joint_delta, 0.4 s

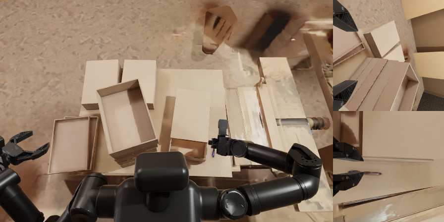R joints 85 -103 -47 -127 -120 10 -48, 331 -298 139, 29 -2 -96, -10 -100 -1, 25. L joints 28 36 77 -119 11 48 -94, 264 550 427, 71 -41 -57, -49 -87 2, 103. Camera 1 -33 1341, 40 2 -91, 2 -100 -1

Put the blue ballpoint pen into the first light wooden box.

R500520505497527502509501
